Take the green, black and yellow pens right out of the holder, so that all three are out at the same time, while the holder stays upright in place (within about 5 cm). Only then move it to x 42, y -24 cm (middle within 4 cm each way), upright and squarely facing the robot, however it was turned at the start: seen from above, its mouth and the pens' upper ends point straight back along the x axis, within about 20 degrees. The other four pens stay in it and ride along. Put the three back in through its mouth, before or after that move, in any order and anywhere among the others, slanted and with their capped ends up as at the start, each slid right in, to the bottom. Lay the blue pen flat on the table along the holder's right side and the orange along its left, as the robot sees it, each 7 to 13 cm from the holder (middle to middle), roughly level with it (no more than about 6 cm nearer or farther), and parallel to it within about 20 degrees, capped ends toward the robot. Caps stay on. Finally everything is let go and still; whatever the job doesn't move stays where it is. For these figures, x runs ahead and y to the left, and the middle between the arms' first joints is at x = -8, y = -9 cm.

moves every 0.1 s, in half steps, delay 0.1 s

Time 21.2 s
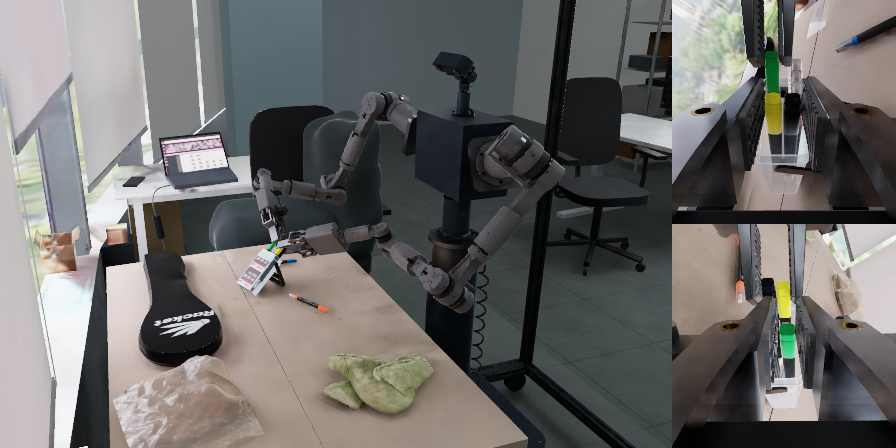C520 R453681701520538410449425457011e499675801 L457684696414532540548577542021e560668597

R502498501 L504496501e483486489
R502498501 L502494501
R501498503 L504496501
R501498503 L504498501
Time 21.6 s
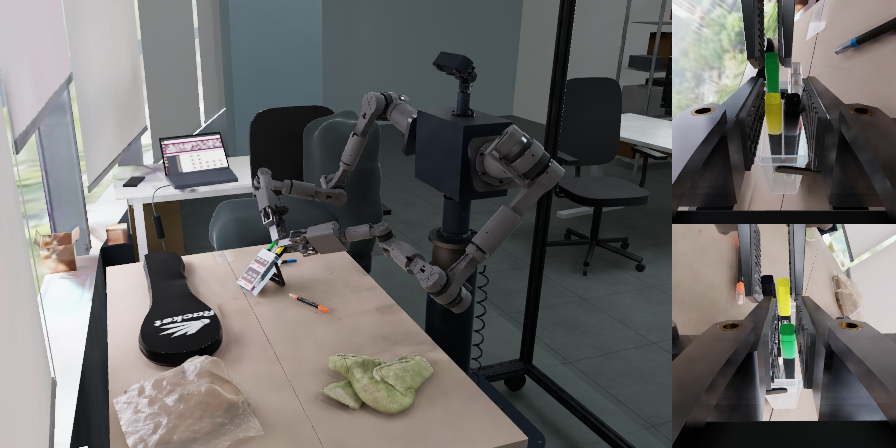C520 R453681701520538410449425457011e499675802 L458683696414532540548577542021e558666596

R501498503 L504498501
R502498501 L504496501e488490491
R502498501 L504496501e486488491
hold
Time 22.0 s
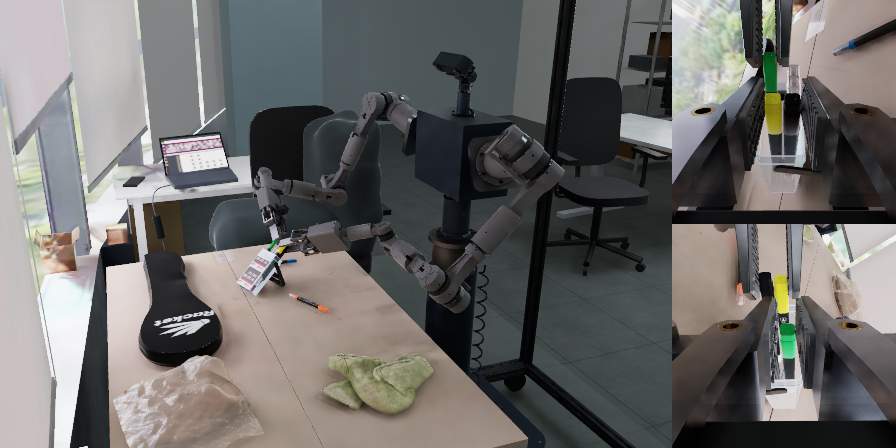C520 R454680701520538410449425457011e499675802 L458683696414532540548577542021e558666596

hold
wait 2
R508494507 L507492505
R515486512499500502500 L513484511
R516482514 L516480514
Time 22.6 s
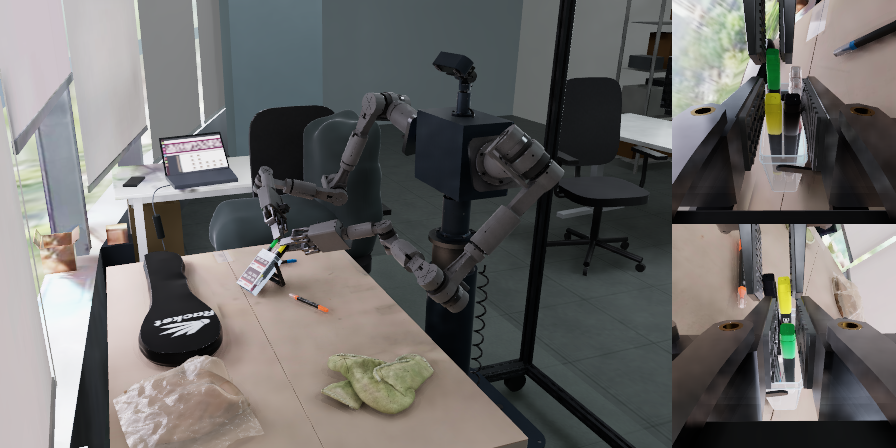C520 R455678702520538410450425457011e500676803 L459681696414533539548577542021e556665596

R512486513499500504500 L512482513
R512486513 L514482514e484488503
R516484514 L516482514e482488502
R516482514 L515480516
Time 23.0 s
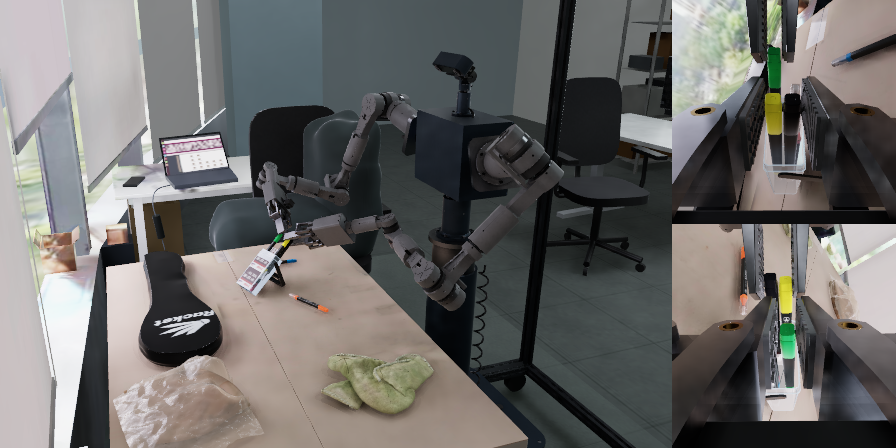C520 R458675705519538409450424458011e501676805 L463677700414532540548577542021e555664597

R513486511 L512484513
R513486511 L514484514
R516484514 L516484514
R516484514 L518482515e482488508
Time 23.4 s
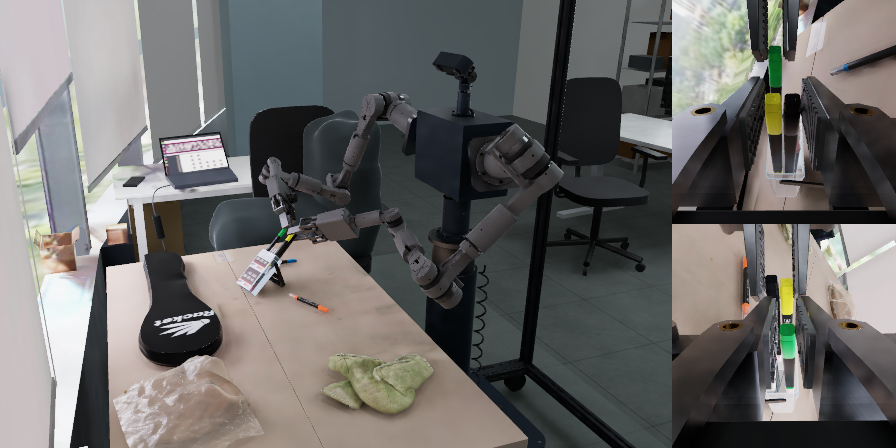C520 R461672707519538409451424458011e502677807 L465675701414532539548577542021e553663599

R513486511 L514484514e480484503
R513486511 L514482514
R516484514 L516482514
R516482514 L517482517
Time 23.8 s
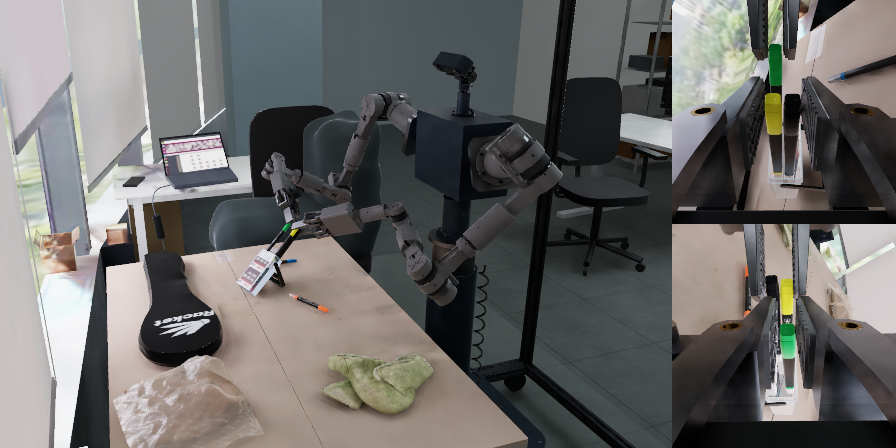C520 R464668710519538409451424458011e503677809 L468671704414532539548577542021e550661601

R512486513 L514484514
R512486513 L514484514e480482508
R514484514 L516482514e476480508
R516482514 L517478517
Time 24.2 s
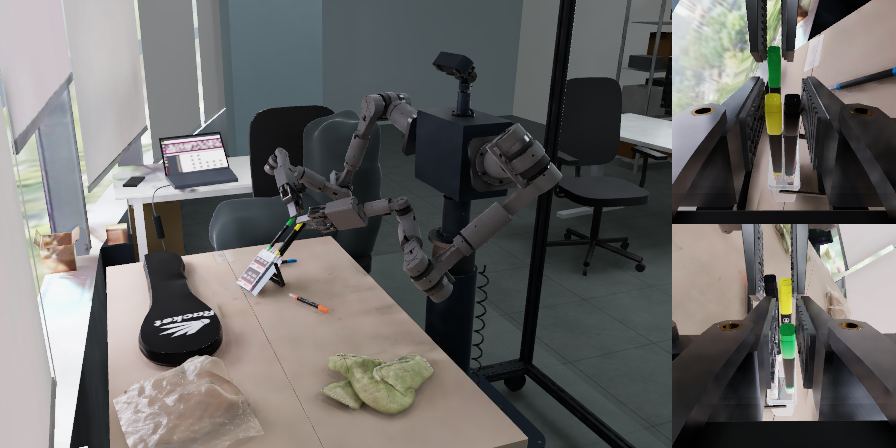C520 R467665713519538409451424458011e504677811 L472667707414532539548577542021e548660604

R513486511 L514484514
R513486511 L514484514
R516484514 L516482514e483484513
R516482514 L517480517e478480513
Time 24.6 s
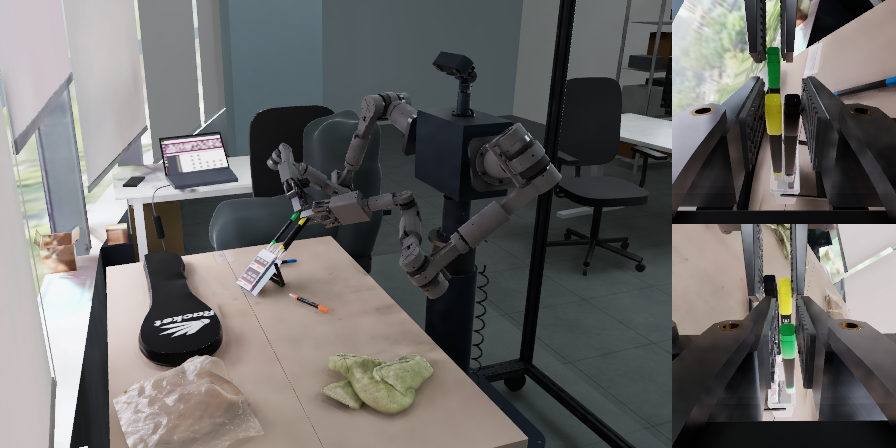C520 R471661716519538409451424458011e505677813 L475664710414532539548577542021e546658607

R513486511 L514482514
R513486511 L514484514
R514484514 L516484514
R515482516e503502499 L517482517e483482517
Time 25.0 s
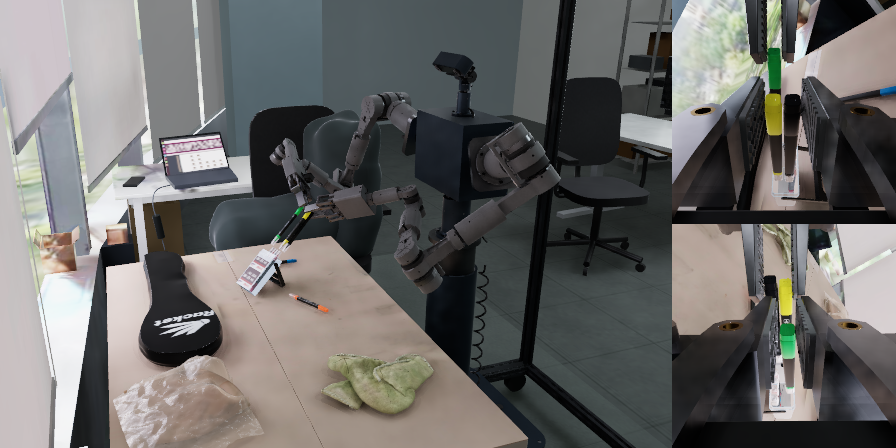C520 R474658718519538409451424458011e505677815 L478661713414532539548577541021e543655610

R512486513e502502494 L514484514e480478514
R505492504 L507488509
L503496503
R497504497 L497504497
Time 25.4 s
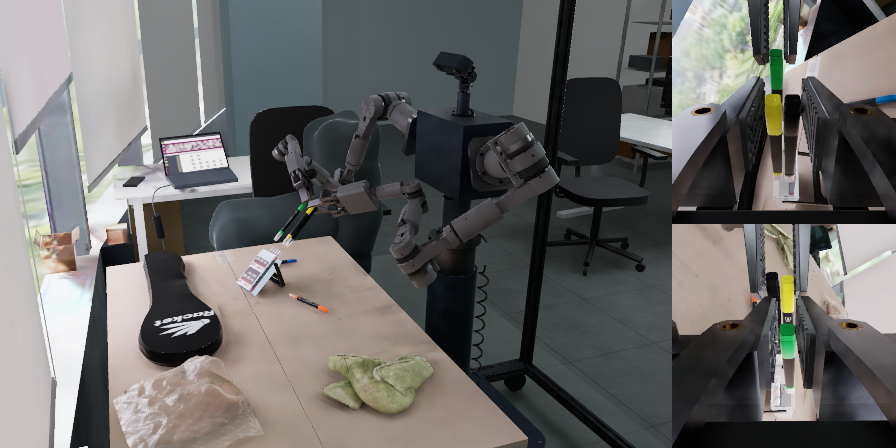C520 R475656720519538409451424458011e505677815 L480658715414532539548577541021e541653612

R494506493 L494506493
R494506493 L493506495
R493506495 L492506493e488486487
R493506495 L494506493e486482486
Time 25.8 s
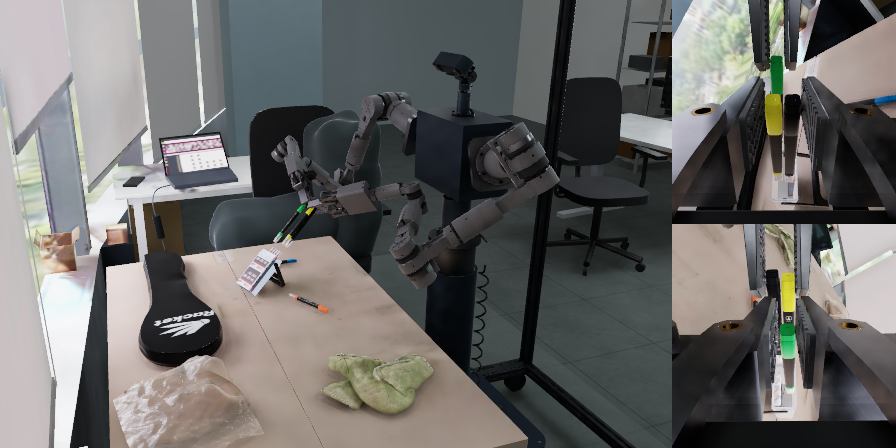C520 R474657719519538410451424457011e505677814 L479660714414532540548577542021e541652611

R496506494 L493504495
R497504497 L497504497
R497502497 L497504497
R497502497e501502485 L497504497
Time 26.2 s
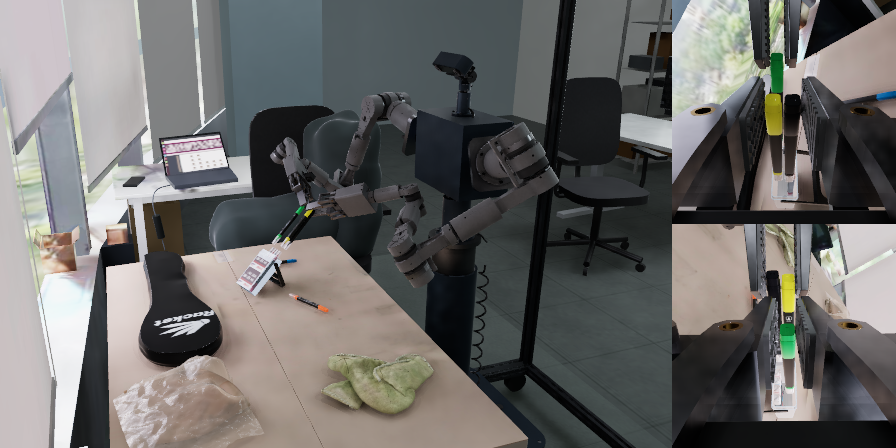C520 R474658719519538410451424457011e505677813 L478660713414532540548577541021e539651610

R497504497e501504485 L497504497e490486492
R495502496 L495504496e488484491
R497504497 L495502496
R497504497 L497502497
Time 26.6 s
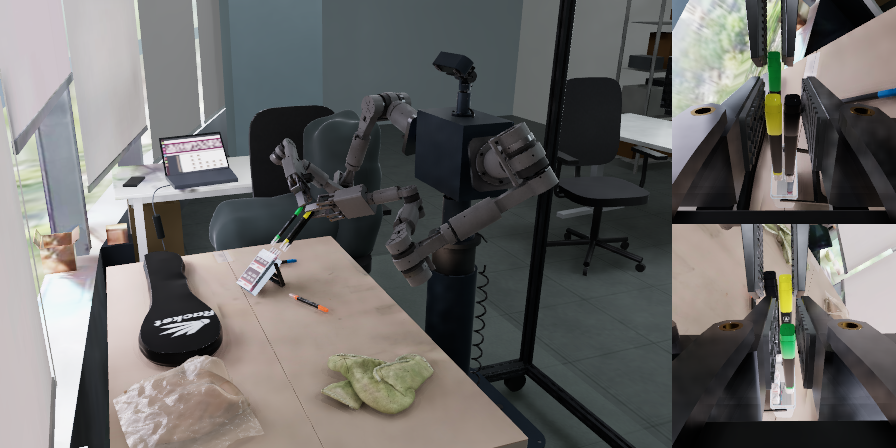C520 R473659718519538410451424458011e505678811 L477661713414532540548577541021e538649609

R499502497 L498502499
R498502499 L497502497
R496504499 L497504497
R497504497 L497504497e491488495
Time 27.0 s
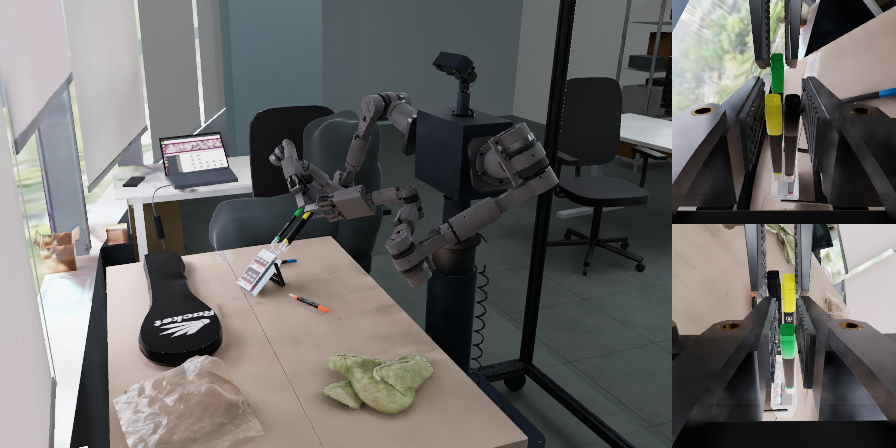C520 R472660718519538410451424457011e505678811 L477661712414532540548577541021e538649608

R497502497 L497504497e489486494
R497502497 L496502499
R497502497e501502485 L497502497
R497502497e501502485 L497502497
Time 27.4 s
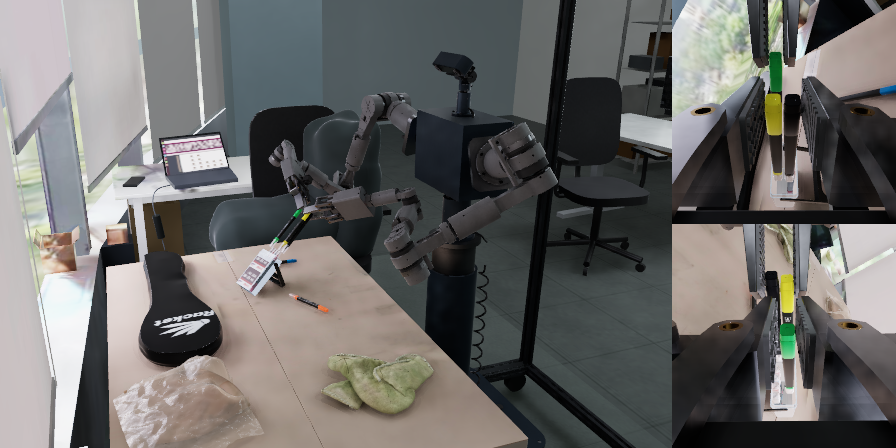C520 R472660717519538410451424457011e505678810 L476662712414532540548577541021e537647607

hold
hold
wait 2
R499510496 L498506495
R499518491 L493514489
